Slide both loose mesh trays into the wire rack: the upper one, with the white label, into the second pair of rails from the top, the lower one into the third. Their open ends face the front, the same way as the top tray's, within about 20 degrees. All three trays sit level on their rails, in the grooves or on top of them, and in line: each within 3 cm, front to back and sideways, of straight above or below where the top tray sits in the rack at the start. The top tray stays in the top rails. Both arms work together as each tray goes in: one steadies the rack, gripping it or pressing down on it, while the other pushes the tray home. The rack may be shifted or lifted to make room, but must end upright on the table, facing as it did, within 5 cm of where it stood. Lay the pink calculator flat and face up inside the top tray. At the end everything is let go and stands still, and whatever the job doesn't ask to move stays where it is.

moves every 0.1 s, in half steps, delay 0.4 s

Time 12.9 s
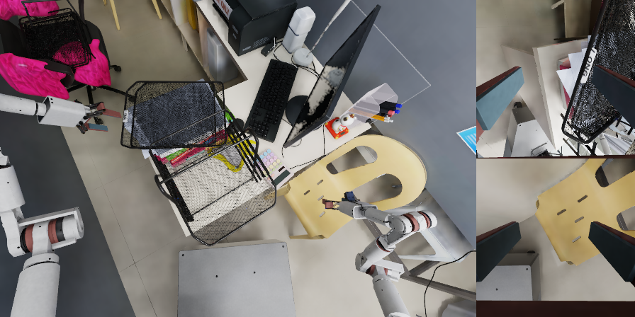C572 R621711267498596529600501504079e646708206 L410675331554581524574441533079e386648236 E520538

L504514500
L503512499
L500510500
L498510499
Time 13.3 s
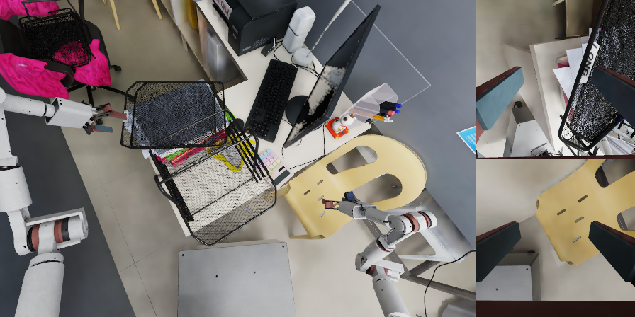C572 R621711267498596529600501504079e646708206 L412677331553581523575442533079e387650236 E520538

L498506499
L498504499
L492504499
L487502499
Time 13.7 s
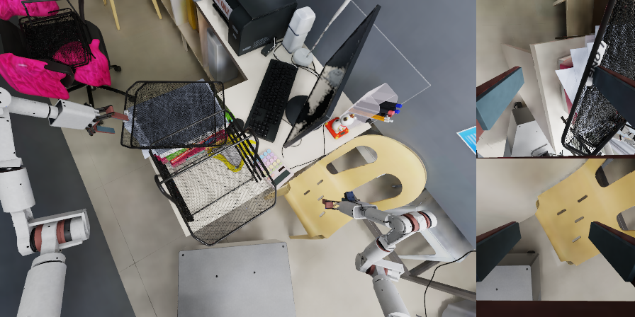C572 R621711267498596529600501504079e646708206 L413679331553581523575442532079e387651236 E520538

L481502498
L474502500
L472502499
L473500497
